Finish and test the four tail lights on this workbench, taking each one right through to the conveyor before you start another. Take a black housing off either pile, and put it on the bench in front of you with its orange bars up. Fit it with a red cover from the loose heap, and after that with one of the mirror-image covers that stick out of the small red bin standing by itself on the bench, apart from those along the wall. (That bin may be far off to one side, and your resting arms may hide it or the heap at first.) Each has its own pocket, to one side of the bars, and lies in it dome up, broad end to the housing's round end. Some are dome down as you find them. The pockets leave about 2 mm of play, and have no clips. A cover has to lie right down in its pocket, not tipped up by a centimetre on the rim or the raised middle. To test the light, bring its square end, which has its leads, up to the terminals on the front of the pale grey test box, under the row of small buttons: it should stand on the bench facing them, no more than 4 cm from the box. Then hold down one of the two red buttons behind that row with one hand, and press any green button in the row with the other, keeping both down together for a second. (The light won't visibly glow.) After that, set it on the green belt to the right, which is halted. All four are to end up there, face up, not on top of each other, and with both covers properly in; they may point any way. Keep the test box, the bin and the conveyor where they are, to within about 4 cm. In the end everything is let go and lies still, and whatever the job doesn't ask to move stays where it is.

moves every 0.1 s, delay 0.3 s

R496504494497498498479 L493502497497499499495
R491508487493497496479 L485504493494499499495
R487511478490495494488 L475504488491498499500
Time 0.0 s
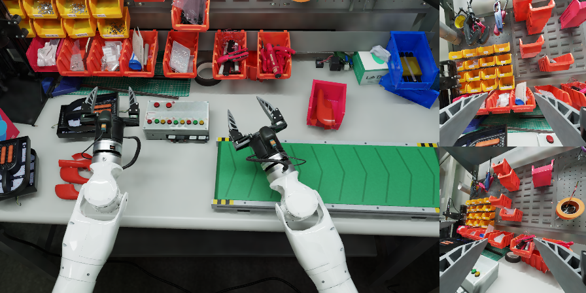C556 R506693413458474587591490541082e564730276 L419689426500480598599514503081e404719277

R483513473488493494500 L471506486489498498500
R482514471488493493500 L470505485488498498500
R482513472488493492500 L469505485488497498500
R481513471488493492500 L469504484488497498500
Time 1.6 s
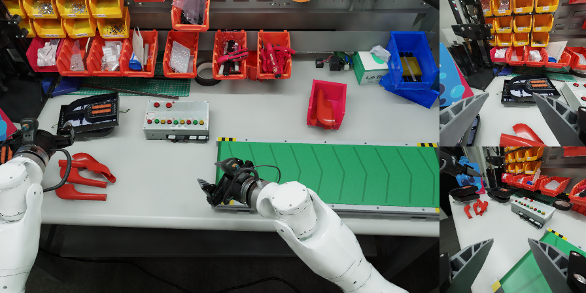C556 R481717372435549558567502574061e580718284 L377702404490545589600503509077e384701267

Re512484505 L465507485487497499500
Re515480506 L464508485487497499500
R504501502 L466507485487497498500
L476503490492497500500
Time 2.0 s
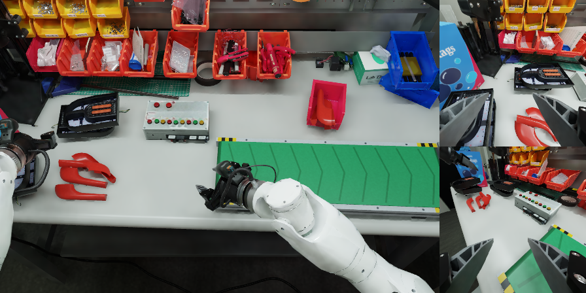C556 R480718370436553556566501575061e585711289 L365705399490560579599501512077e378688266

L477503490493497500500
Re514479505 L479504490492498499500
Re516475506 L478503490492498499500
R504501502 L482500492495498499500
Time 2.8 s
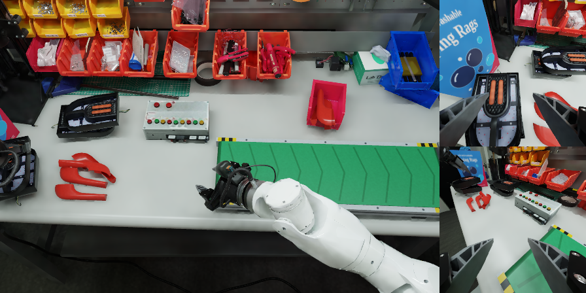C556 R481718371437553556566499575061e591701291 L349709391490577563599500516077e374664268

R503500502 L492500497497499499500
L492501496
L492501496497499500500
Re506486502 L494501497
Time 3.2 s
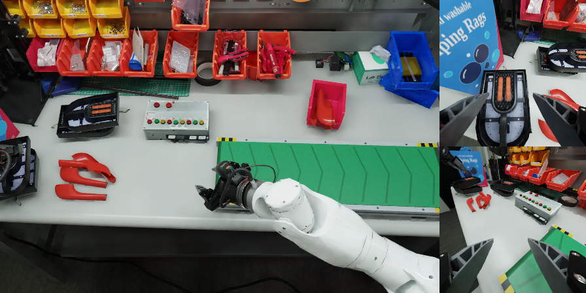C556 R481718371436553556566500575061e593697292 L346710389490580559598500517077e375659270

Re506487502 L497499500
R502501501
hold
hold
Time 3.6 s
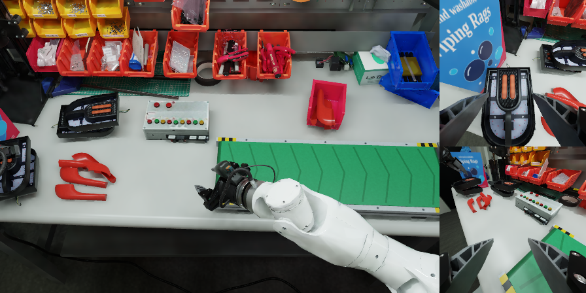C556 R480718370436553556566500575061e593696293 L344710388490582557598500518077e376656271

hold
hold
hold
hold
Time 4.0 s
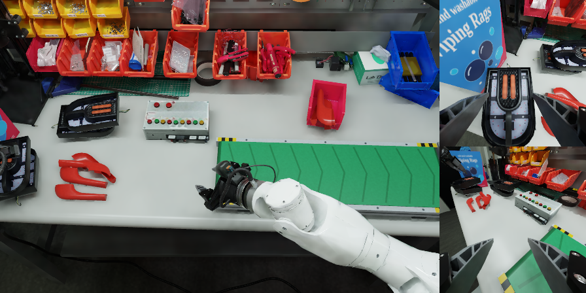C556 R481718371436553556566500575061e594695293 L343710388490582556598500518077e376656272

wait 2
L498507496501499501500
L497514492502497501500
L498519497
L500516505
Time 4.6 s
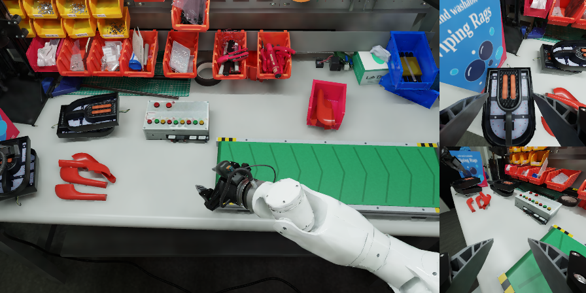C556 R481718371436553556566500575061e594694293 L343711388489582557598500519077e376656271

L500512507
L499511505
L499510504
L500509504
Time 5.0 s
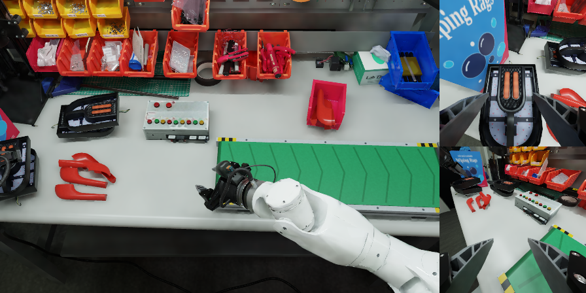C556 R481718371436553556566500575061e594694293 L342716388487581558598500521077e375658270

L500508504e503493505
L500508504e503493506
L497505502
L498503501
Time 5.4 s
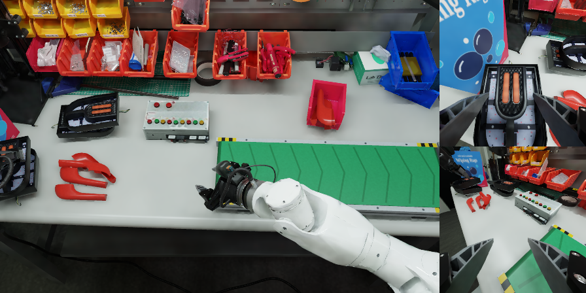C556 R481718371436553556566500575061e594694293 L342719390488581558598500521077e376658272

L500502501
hold
hold
hold
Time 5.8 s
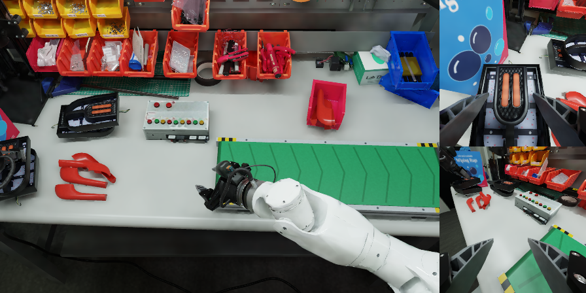C556 R481718371436553556566500575061e594694293 L341721391487581558598501521077e377656274

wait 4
L500500500500500500468
L500500500500500500468
L500500499500500500478
L501500499500501500478
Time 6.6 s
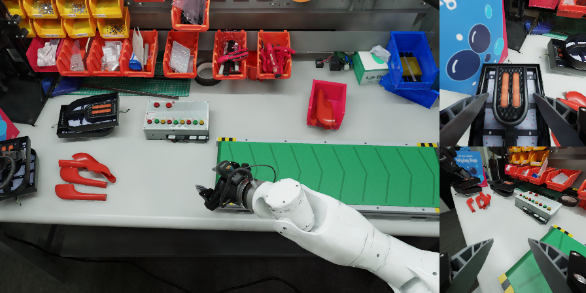C556 R481718371436553556566500575061e594694293 L341721391487581558598500521073e377656274

L501500500500501500478
L500501500
hold
hold
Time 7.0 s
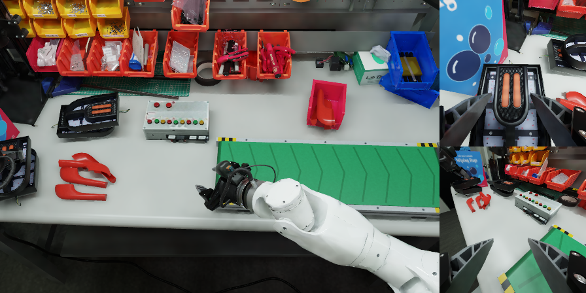C556 R481718371436553556566500575061e594694293 L341721391488581558598500521068e377656274

hold
L501492499
L502483499
L505471500500500500460
L508462502502500500460
L518462505503500500460
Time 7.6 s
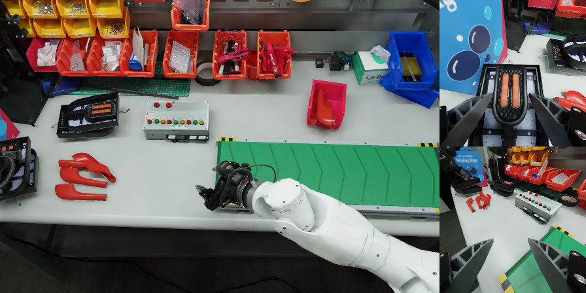C556 R481718371436553556566500575061e594694293 L342720390488581557598500520061e377656274

L525467505503501500460
L532475505
L534479505
L536483504502502500490
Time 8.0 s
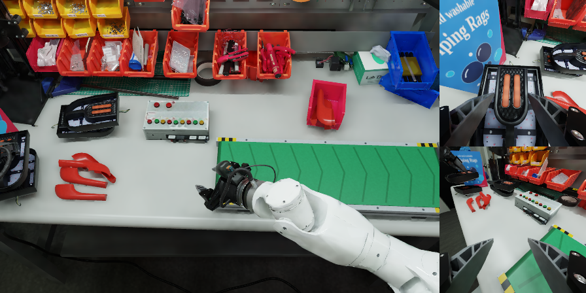C556 R481718371436553556566500575061e594694293 L346709390488581557598500521059e377654272

L535486503
L536488504502502500490
L536488505502502500490
L537489505502502500490
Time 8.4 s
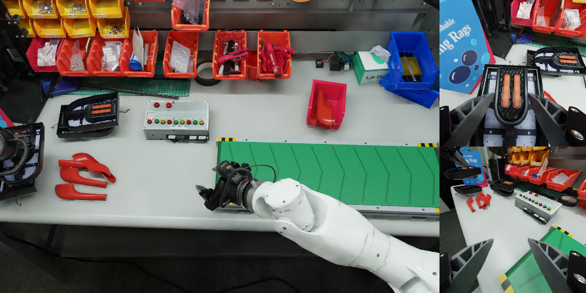C556 R481718371436553556566500575061e594694293 L360703391489581558598500519059e376652271

L538490505503502501490e503489501
L538492504503502501490e503488501
L536495503
L536497503
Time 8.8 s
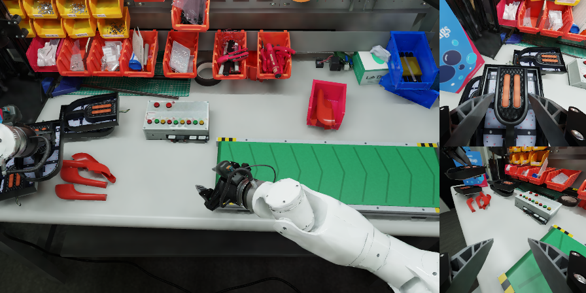C556 R481718371436553556566500575061e594694293 L374701392490580559598499518059e377651271

L537499503501502500490
L537500503
L536502504502502501490
L537504503
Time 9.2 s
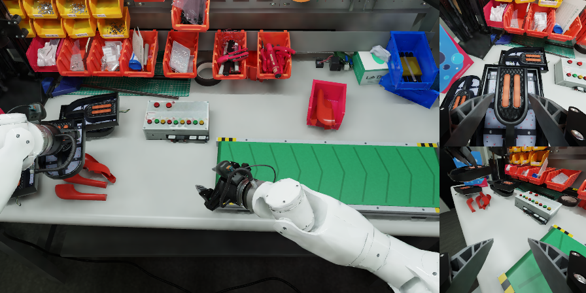C556 R481718371436553556566500575061e594694293 L389701393491580560599500516059e378647273

L537505502
L536506503501502500490
L536507503
L535508502
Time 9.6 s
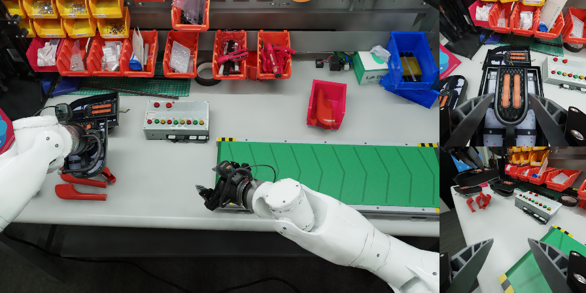C556 R481718371436553556566500575061e594694293 L403703394491579561599500514059e380645276

L536507503502502500490
L535509503e509501516
L535511502
L536513502501502500490
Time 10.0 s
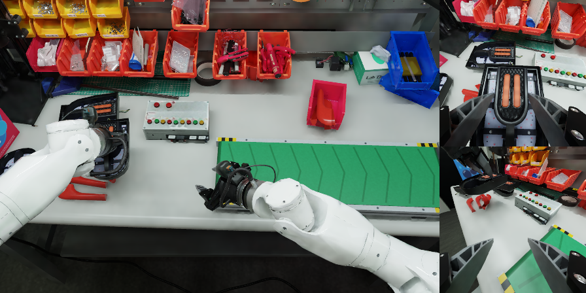C556 R481718371436553556566500575061e594694293 L417707395493578562599499513059e384643282

L535513503
L533514503
L533515503501501500490
L533516502e513508519
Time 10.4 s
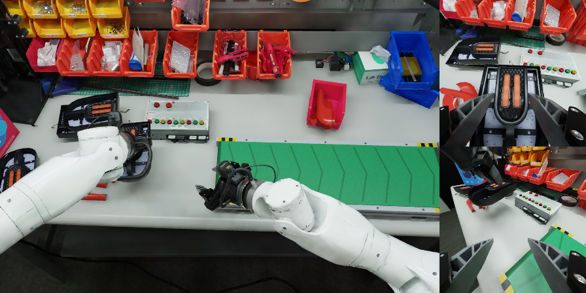C556 R481718371436553556566500575061e594694293 L430713396494578563599499511059e388642289

L532517502501502500490e513510519
L530516502
L524514502
L517509503
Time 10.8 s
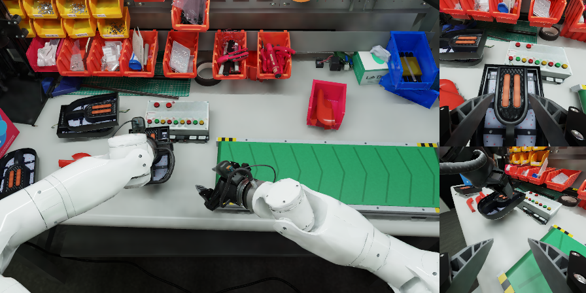C556 R481718371436553556566500575061e594694293 L443720397494577563600500510059e394643296

L510508504
L505508504
L503508503
L503506502
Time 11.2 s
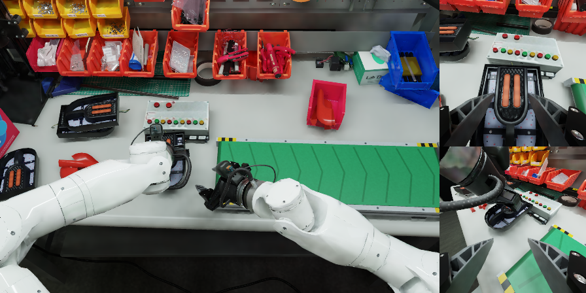C556 R481718371436553556566500575061e594694293 L451726397495577563600500508059e398646302

L503504503
L502501503
L500502503
L500503503
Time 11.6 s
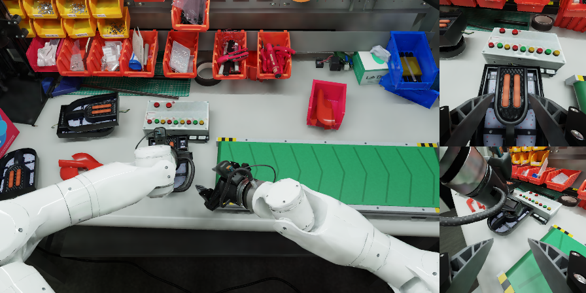C556 R481718371436553556566500575061e594694293 L453730397495577563600500508059e399647303

L500505502
L500503502
L499502501
L499502501
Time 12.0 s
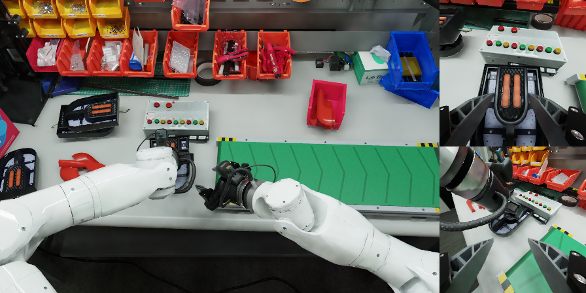C556 R481718371436553556566500575061e594694293 L453732397495577564600499508059e400648304

L499502501
L499502501
L499502500
L499502500
L499502500
L499502500
L499502500500500500518
L499502500500500500518
L499502500500500500516
L500499501
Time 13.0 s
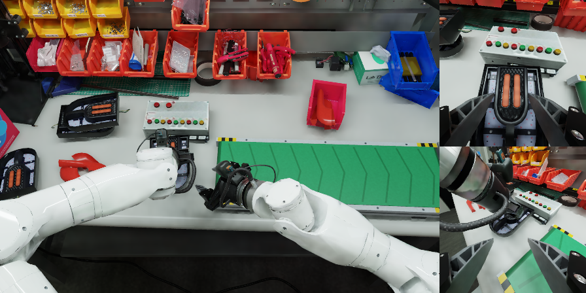C556 R481718371436553556566500575061e594694293 L453732398495577564600499508059e400648304

L500498501
hold
hold
L501491498
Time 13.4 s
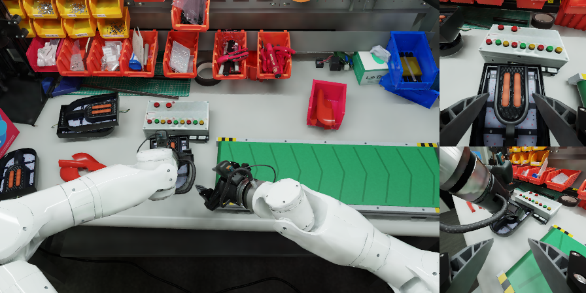C556 R481718371436553556566500575061e594694293 L453733398495577564600499508075e400648304

L501483495
L497475490501504501500
L492471486501508502500
L483479486501513503500
L477489487501517504500
L472498486500518504500
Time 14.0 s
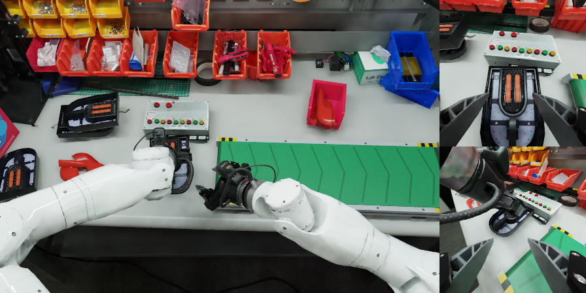C556 R481718371436553556566500575061e594694293 L452726395497577564600500505075e396646300

L473500487500518504500e470517462
L472501487500518504500e474519463
L473501487500518503500
L473500487500518503500
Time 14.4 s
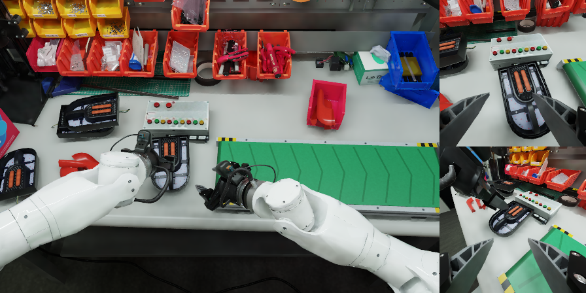C556 R481718371436553556566500575061e594694293 L444722390508576565598507479075e385647286

L471500488500517504500
L470500488500517504500
L471500489500517504500
L470500489500516503500
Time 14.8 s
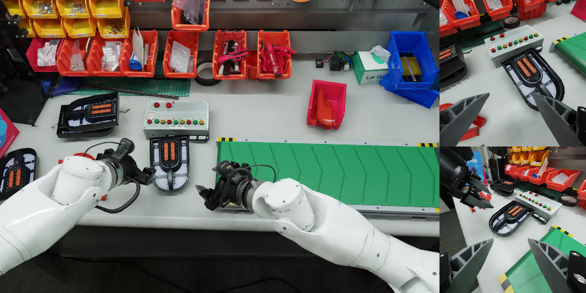C556 R481718371436553556566500575061e594694293 L434722384522576561587513453075e377654273

L471499490501517503500
L471499490501517504500
L471499490501517504500
L471498490501517504500
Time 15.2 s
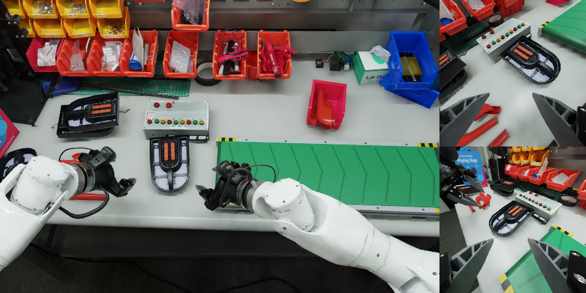C556 R481718371436553556566500575061e594694293 L423722379533577554570518431075e374658265

L470499491500517504500
L471499491500517504500
L470500491501517504500
L470500490501518504500
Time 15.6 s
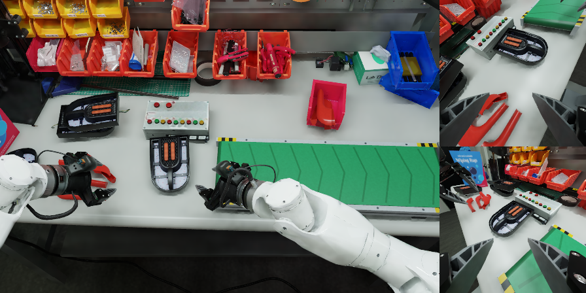C556 R481718371436553556566500575061e594694293 L413722374542579544548522415075e373659262

L472501491500516505500
L481501495500509503500
L485502496500508502500
L485502494500510502500
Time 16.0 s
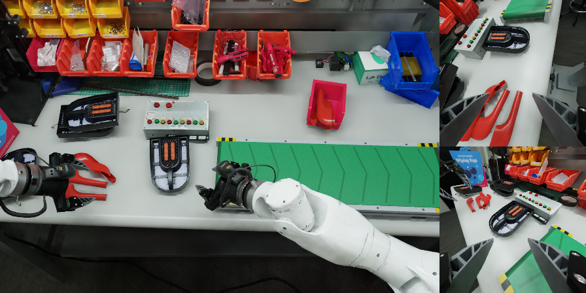C556 R481718371436553556566500575061e594694293 L403721369548581533522526406075e374657265

L485502495500509503500
L488502496500507502500
L494501498500504501500
L497504500499502501500
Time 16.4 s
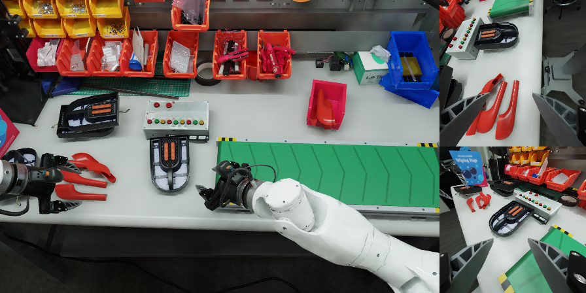C556 R481718371436553556566500575061e594694293 L396721367549583527507527404075e375655269

L499506500499503501500
L499508499500503501500
L499509499500503501500
L499509499500504501500
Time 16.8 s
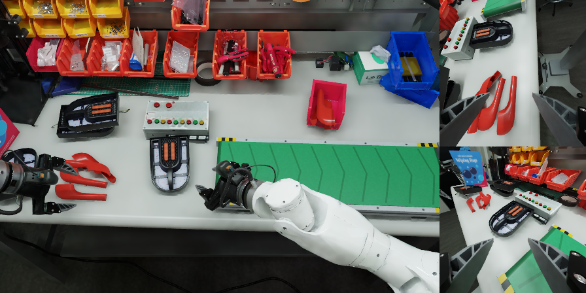C556 R481718371436553556566500575061e594694293 L394722366549584523500527404075e376654271

L500506500
L500502500
hold
hold
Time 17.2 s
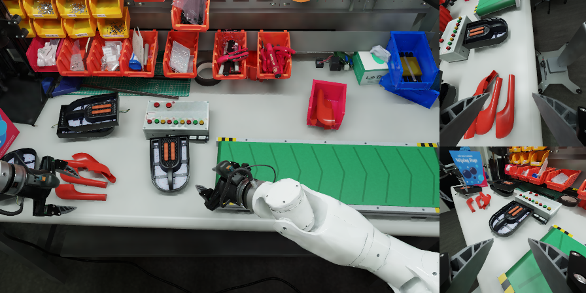C556 R481718371436553556566500575061e594694293 L394725366549584521495527404075e377654273

hold
L500505504495499506463
L499510507489499512463
L500512509487500516475
L498513509487499516493
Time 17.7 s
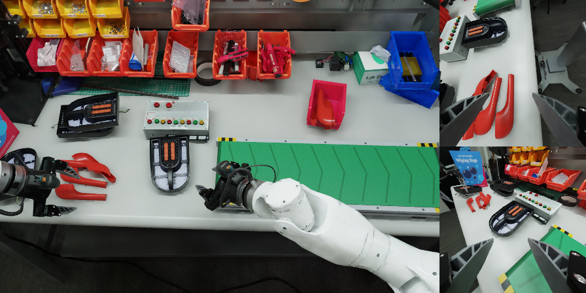C556 R481718371436553556566500575061e594694293 L393726366548585520495526403070e378653275

L499513508487499516500
L498513508487499516500
L500515505492499510500
L500515501498499503500
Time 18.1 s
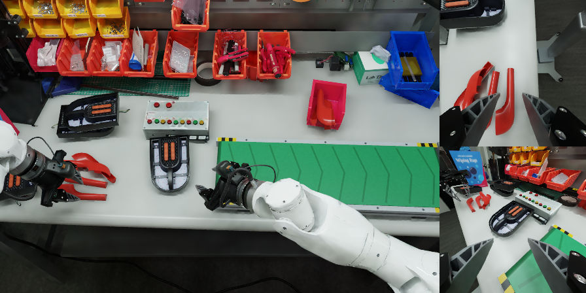C556 R481718371436553556566500575061e594694293 L393730369530595505493507401039e385648287

L499514498e503498502
L501511498e504496503
L500508498
L501507499
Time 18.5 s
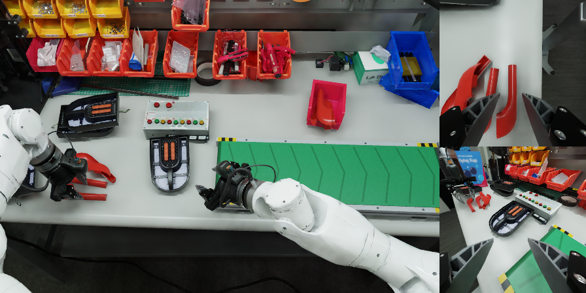C556 R481718371436553556566500575061e594694293 L394736371520598497494498400039e392648296

L502507499
L502509499
L501507499
L500504499
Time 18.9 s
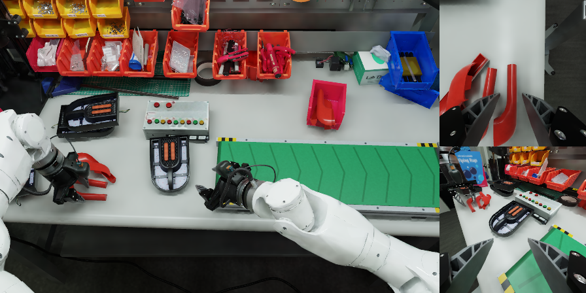C556 R481718371436553556566500575061e594694293 L394739371519598497494498400039e392647297

Le504497502
Le504496502
hold
hold
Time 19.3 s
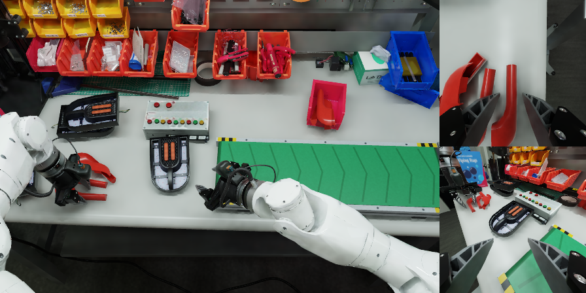C556 R481718371436553556566500575061e594694293 L395741370519598496494497400039e392648297

hold
hold
L500500499500500500468
L501500500500500500468
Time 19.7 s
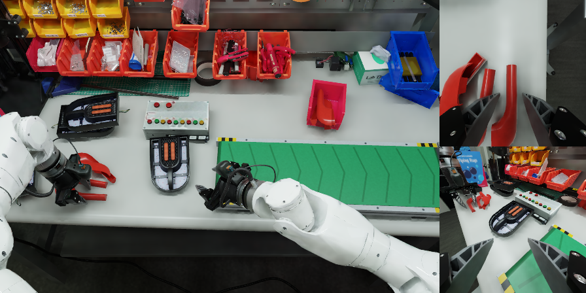C556 R481718371436553556566500575061e594694293 L394741371519598496494497400039e393647297

L501500500500500500481
L500500500500500500489
L500500500500500500489
L500500500500500500489
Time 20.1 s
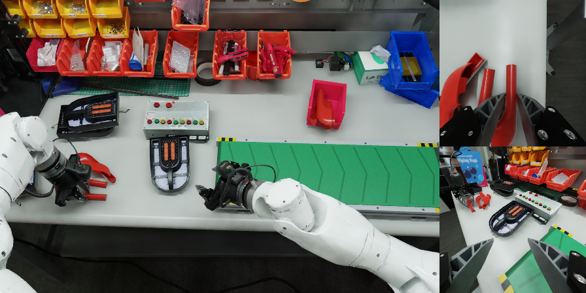C556 R481718371436553556566500575061e594694293 L394741370519598496494497400019e393646297

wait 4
L499492500
L499483500
L500473502
L501467504500498500490
L511468508501491499490
L519472511501486499490
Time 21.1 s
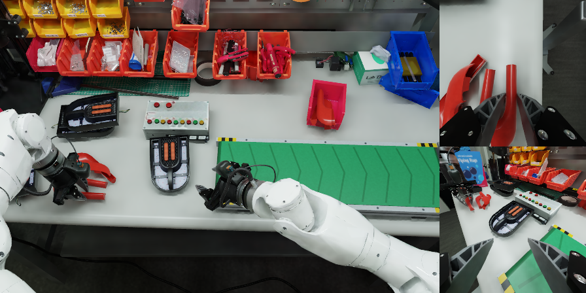C556 R481718371436553556566500575061e594694293 L394737370519598495493497400019e393645297

L526480511500484498490e507484499
L529484511500483498490
L526489509500482499490
L528490509500482499490
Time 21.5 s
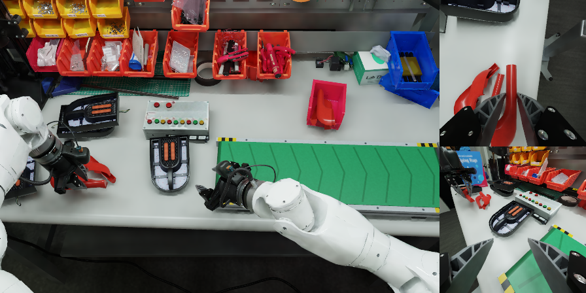C556 R481718371436553556566500575061e594694293 L399726373521598499509497400019e395640296

L529491510500483498490
L531491511501483498490
L530493510501482498490
L531493509500483498490
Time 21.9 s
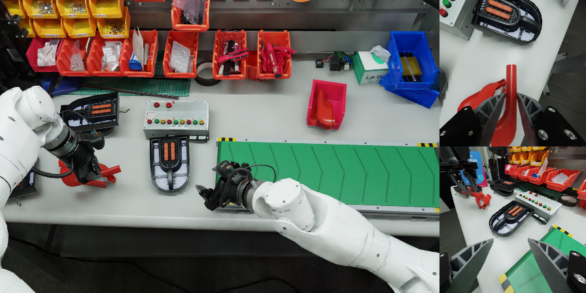C556 R481718371436553556566500575061e594694293 L410721377523597504535496406019e397636296

L530494510500483498490
L531495510500483498490
L531497509500483498490
L531498509500483498490
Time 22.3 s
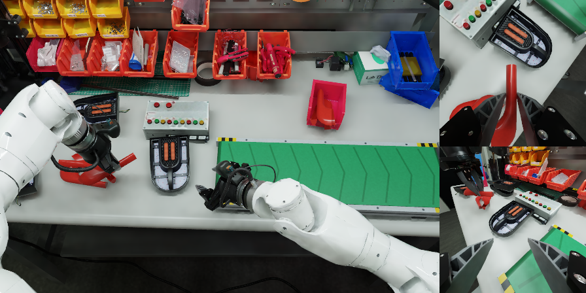C556 R481718371436553556566500575061e594694293 L422718382523597511559495419019e398634296

L531498509500483498490e510497507
L532499509499483498490e521484507
L527501509499483500490
L522501510500482500490
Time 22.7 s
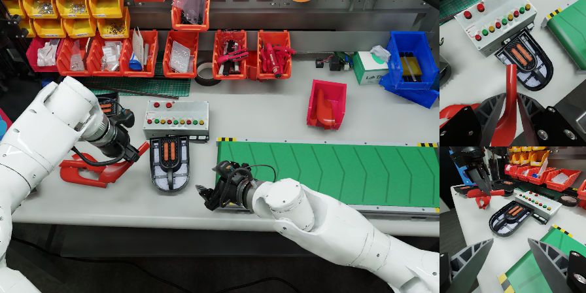C556 R481718371436553556566500575061e594694293 L433717387522596518578493438019e400634297

L524502509500482500490
L526503509500482500490e534481507
L527504509500483500490e539481507
L521505510500482501490
